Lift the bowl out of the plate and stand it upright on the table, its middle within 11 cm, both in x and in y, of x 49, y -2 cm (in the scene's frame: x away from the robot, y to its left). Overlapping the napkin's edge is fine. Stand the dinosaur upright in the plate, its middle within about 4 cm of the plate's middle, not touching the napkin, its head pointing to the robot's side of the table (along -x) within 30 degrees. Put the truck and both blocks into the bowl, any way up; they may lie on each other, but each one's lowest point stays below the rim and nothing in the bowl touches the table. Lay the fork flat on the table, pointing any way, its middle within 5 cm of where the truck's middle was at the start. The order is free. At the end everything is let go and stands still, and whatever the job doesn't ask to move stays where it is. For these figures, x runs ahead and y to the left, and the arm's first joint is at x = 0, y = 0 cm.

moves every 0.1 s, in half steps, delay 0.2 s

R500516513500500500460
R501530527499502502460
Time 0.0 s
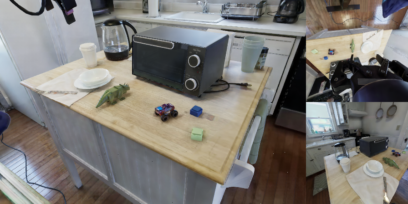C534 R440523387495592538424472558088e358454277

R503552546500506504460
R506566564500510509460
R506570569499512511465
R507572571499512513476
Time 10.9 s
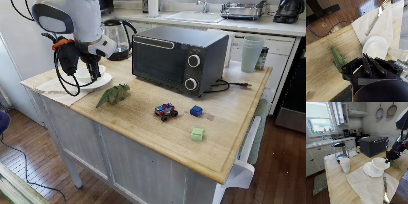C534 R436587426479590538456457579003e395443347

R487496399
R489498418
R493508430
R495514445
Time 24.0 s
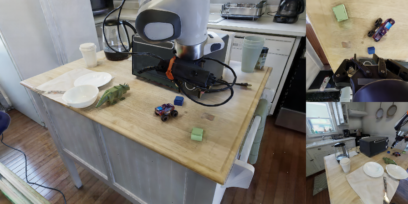C534 R528591397511595529413495549068e429463355

R458518518514478484500
R472524513506486492500
R486526511500490496500
R494532513500494496500
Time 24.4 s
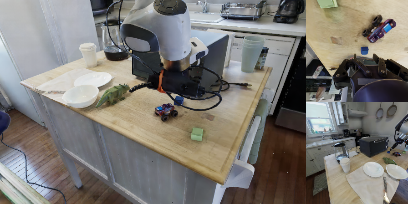C534 R522594402515590542407498537068e429461351

R499536513
R501536512
R506532511
R508528510
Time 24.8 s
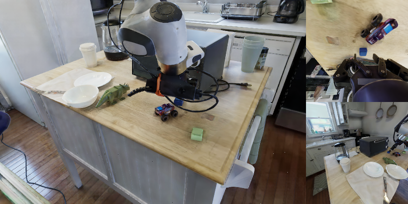C534 R520597404516589543407499536068e431462351

R507520508
R507520508
R507520508
R505522509
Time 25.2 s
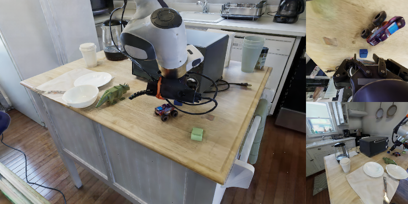C534 R520600405516589542407499536068e432464352

R504518506
R505514504
R503510503
R504508502
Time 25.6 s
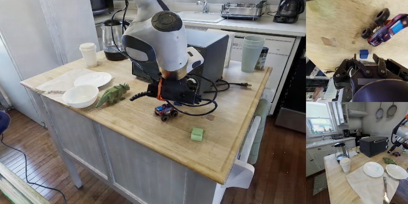C534 R521602406516589543407499536068e433466353

R502508501
R502508501
R502508501
R501508503
R501508503
R501506503
R502504501
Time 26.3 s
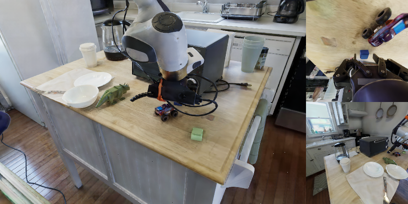C534 R521603406516589543406500535068e434466353

hold
hold
hold
hold
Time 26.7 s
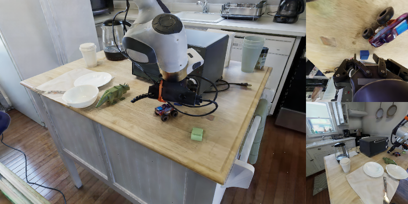C534 R521603407516589543406500534068e434467353

R498500499500500500460
R498500499499500502460
R498500499499500502460
R498500499499500502460
R498500499499500502460
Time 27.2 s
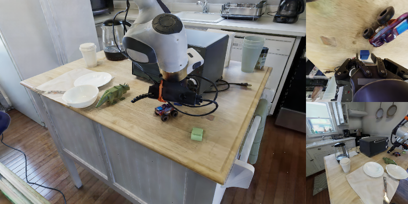C534 R521603407516589543406500534049e434467353

R498500499499500502466
R498500499499500502468
R498500499499500502468
R498500499499500502468
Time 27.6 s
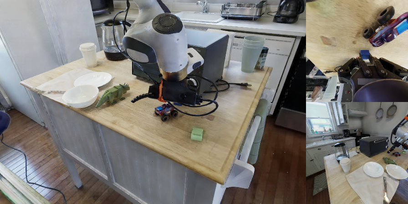C534 R521603407516589543406500534031e434467353

hold
hold
hold
R497500503
R494486495
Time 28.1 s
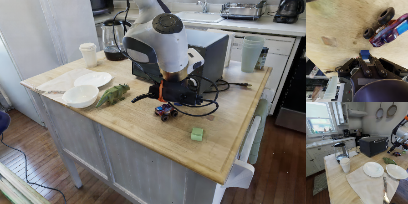C534 R522603406516589542406501534031e434467353

R491472487
R476444476
R460418468
R420398468
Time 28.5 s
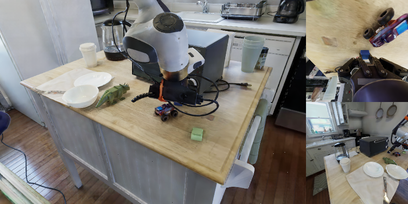C534 R522603406516589542406500534031e433466353

R385390469502496501490
R365406477
R360426484
R365446488
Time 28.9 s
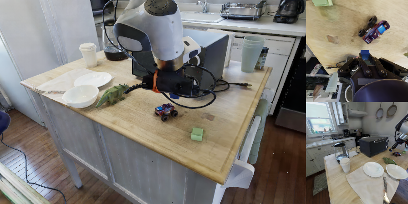C534 R516592403516589542406501534031e426458349

R400464487
R409474491499500497490
R409478496
R401480500
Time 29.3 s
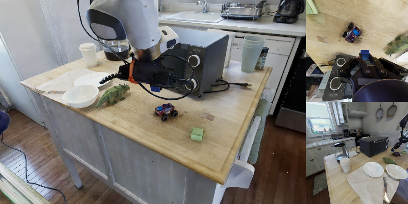C534 R499585404512589543405498531031e415449345

R421482499501502494490
R419482500499500493490
R415482498499500493490
R405484500499500493490
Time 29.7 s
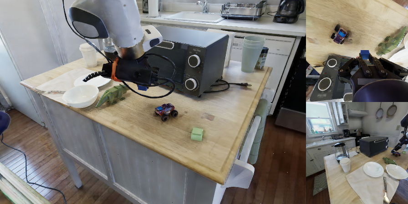C534 R487585406511590543405497531031e410446343

R425484496500500491490
R423484495500498491490
R421484494500498491490
R409484496500498491490
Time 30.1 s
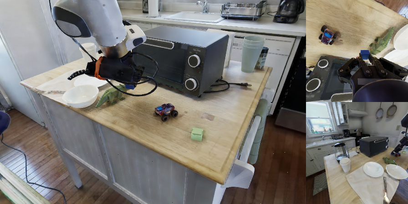C534 R476585409511590543405497531031e404444343

R429486491500498491490
R425486492498496490490
R422486493497498492490
R412488495497498492490
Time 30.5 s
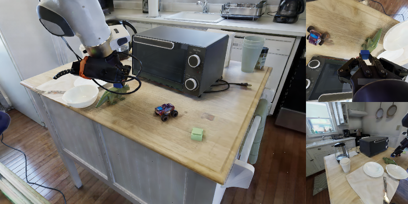C534 R464585412510589544405496530031e400443342

R432488490498498490490
R429490491498498490490
R425494490498498490490
R416498492497496492490
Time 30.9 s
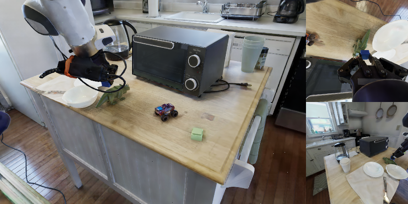C534 R453585415510589544405496529031e396442342

R437498488495496491490
R437504488495496491490
R435512488496498489490
R440516488498498490490
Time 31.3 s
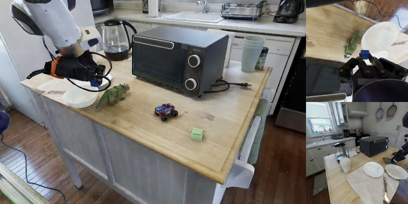C534 R441586417509589545404496528031e393441342

R446528493495498491490
R459538494493498492490
R468546492490498493490
R481550489489498495490
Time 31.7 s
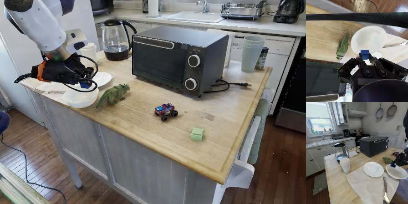C534 R431588418510588547404496528031e392442344

R489548486489498495490
R492542488491498496490
R494536489493498497490
R495528491495498497490e492510527
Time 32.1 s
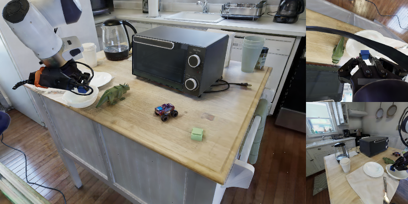C534 R428593418512588546404498528031e394444349

R495524491e486508526
R491522491
R488524492
R491522491
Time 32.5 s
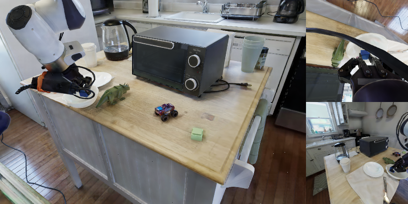C534 R428597418513588545404500528031e394446353

R494518489
R496512489e490504511
R496508489e490502507
R492506490
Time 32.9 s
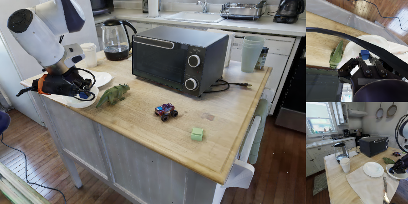C534 R428599418512589545404500527031e393446356

R490506489
R492506488
R494506489497500501514
R494506489497500501510
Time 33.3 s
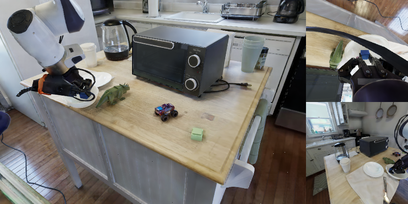C534 R428599419513589545404500528031e392447356

R492506488496498500510
R493506486496498500505
R493506486
R493506486
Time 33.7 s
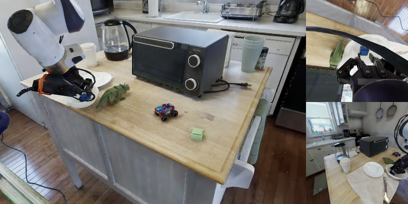C534 R428599419513588545404500528041e392447356

R493506486
R493506486
R493506486
R492504488
R493502490
R494500493
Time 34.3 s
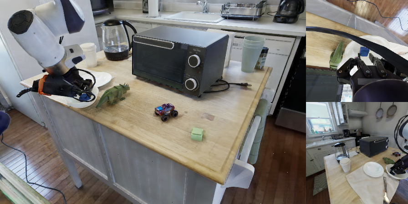C534 R428600418513589544404500527041e392447357

R494500493
R494500493
R494500493
R494498493
R495498496
R495498496
R497498497
R497498497
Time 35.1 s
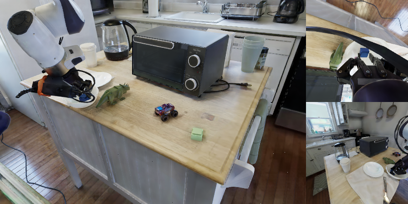C534 R427601417512589544404500527041e392447357

R497498497
R497498497
R497498497
R497498497
R497498497
R499496497
R501496498
R501496498
R499478488
R496458480
R508428459
R522402444
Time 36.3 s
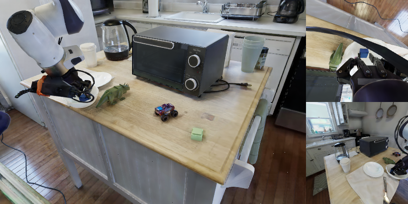C534 R427600417512590543404500527041e392446356

R551410438503502499500
R568430439502504501500
R576454440501504503500
R553474452
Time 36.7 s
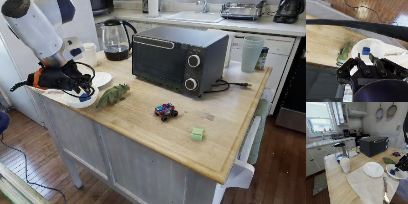C534 R432592410512591540403501525041e391442347

R554486455497504505500
R557492458497504507500
R568496457496502509500
R549496465498502508500
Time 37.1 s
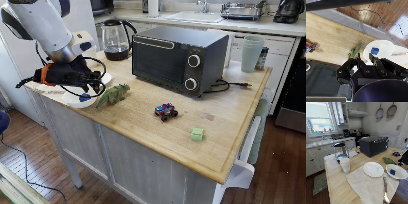C534 R443588403513592537404503526041e391440339

R553498461498504510500
R556498460496502509500
R568498454495502511500
R551498462496502509500
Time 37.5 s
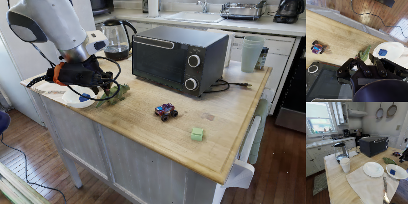C534 R453588398513594533404504527041e393440337

R556500460495504511500
R563500463493504510500
R576500460493504510500
R562504465493504510500
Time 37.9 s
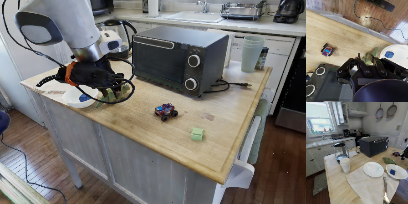C534 R462587393511595529404503527041e396440336

R566508462493502510500
R571510460490502511500
R582512456489502510500
R568512463491502509500
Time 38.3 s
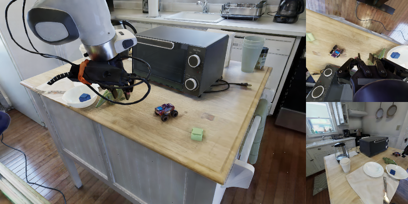C534 R472586388510596526404503528041e399441335

R571512460490502508500
R575512457489502510500
R585510454487502509500
R569510461490502508500
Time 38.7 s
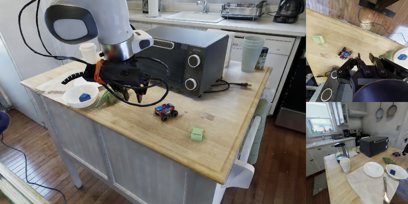C534 R482586383509597521404502528041e403442337

R572510458489504510526
R575510457489502510526
R586510452487502509524
R569508459490502508514
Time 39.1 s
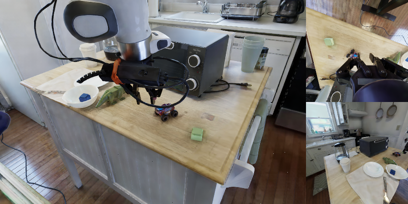C534 R493586378507598516404502528048e407445341

R573510457489502510500
R576510456489502510500
R581508454489502510500
R588508448487502509500
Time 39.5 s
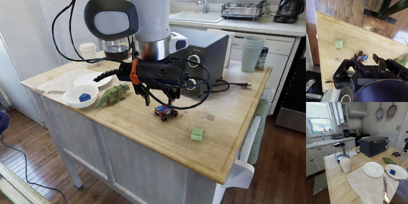C534 R503587373506599511404502529068e412448345

R591510445487500509500
R579510453487500509500
R581516454489498510500
R584522453489498510500
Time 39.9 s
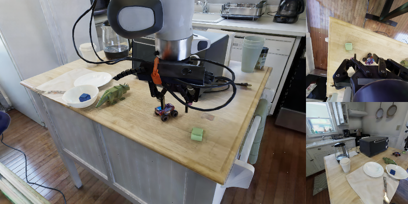C534 R515587367504600506405502530068e418452349

R564520461492498507500
R554538465495496506500e555546510
R539552472497496507500e554546507
R526546481498496508500
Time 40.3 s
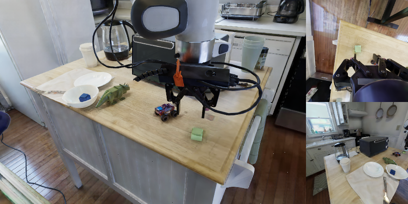C534 R525588362503600501405503531068e425458352

R520548485499496506500
R513544491502496505500
R510542493503496503500
R511538494
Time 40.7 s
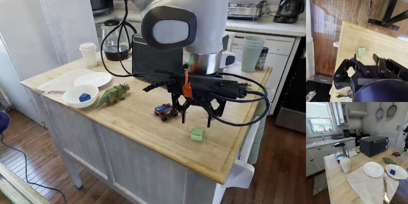C534 R528595360501600498405502531068e430463354

R513534495
R512530497
R512526497506498501500
R512526497506500501500
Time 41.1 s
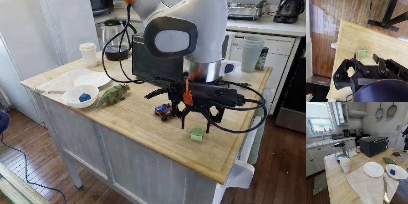C534 R528600359500600497405501530068e432466355

R512526497506500501500
R514524498506500501500
R513518500506498501500
R513512500507498499500
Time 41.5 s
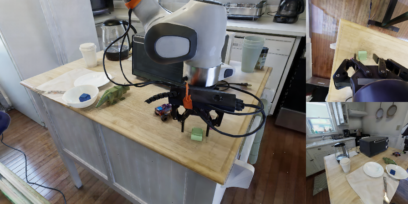C534 R528603359500600497405501530068e433467355

R512508499507498499500
R510506498509500500500
R510506498508500502500
R510506498506500501500
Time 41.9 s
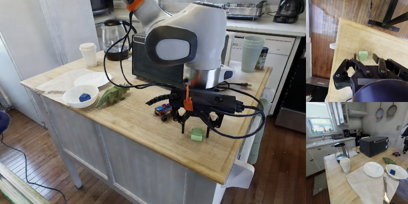C534 R528604359500600497405501530068e434468356

R510506498506498501500
R508506497506498501500
R508506497506498501500
R508506497506500501500
R508506497506500501500
R508506497506500501500
R508506497506500501500
R508506497506500501460
R508506497506498501460
R505506498504498500460
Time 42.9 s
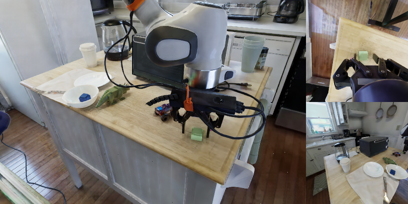C534 R528604359500600498405501530066e434468356

R504504500502498501460
R501502503502500501460
R500500504502500501466
R500502504502500501468
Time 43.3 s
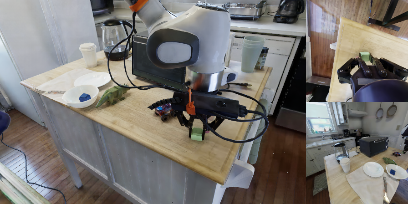C534 R529605358500600499405500530033e435469355

R499500502502500501468
R499500502500500500468
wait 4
R499486502
R499470502
R491438505
R480410506
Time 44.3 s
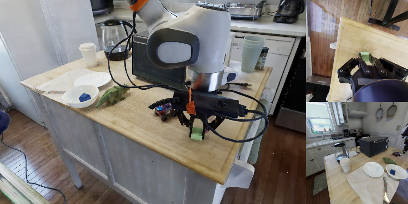C534 R530604359500600500405500530032e434468355

R441394519
R400390531
R372416538499500506490
R359444538498502508490
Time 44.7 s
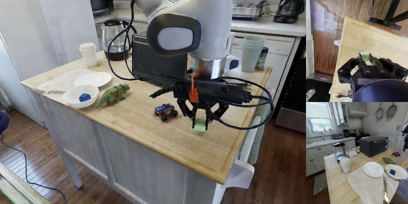C534 R531595361503600500404503529032e431464354

R360466532498502508490
R396478511497502505490
R405484509
R406486512
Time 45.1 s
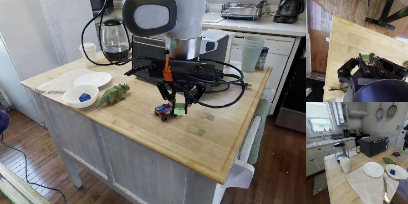C534 R515588369500600501404500528032e420455352

R397488518
R416486514
R413486517
R408486517
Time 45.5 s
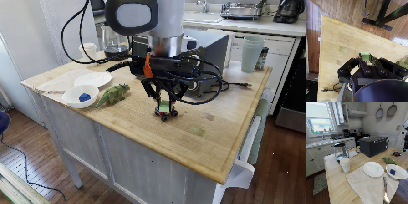C534 R505588373499600500404499528032e414451350

R398486521
R416486514
R413486517
R410486518
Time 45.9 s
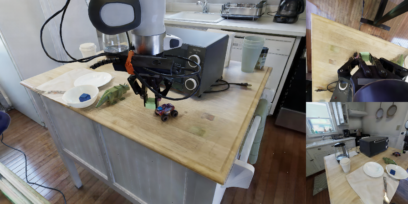C534 R494588378499600499404500528032e409448348

R400488522
R417488517
R415488518
R411490521503500499490
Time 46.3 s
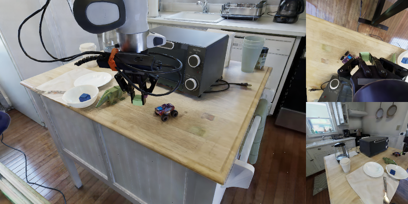C534 R484587382500600499404500528032e405445344

R401490524
R417490517
R414490520
R410490522
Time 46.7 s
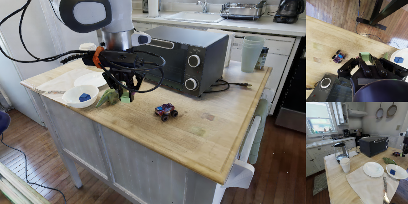C534 R473587387500600499404500527032e401443341

R399492528
R418492519
R416492520
R414492520
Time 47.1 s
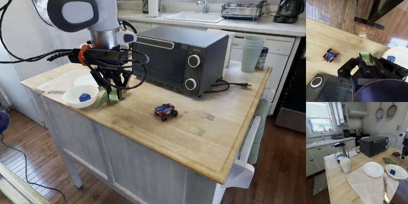C534 R463587391500600499404500527032e398441338

R402492525
R421494518
R416494519
R414496520
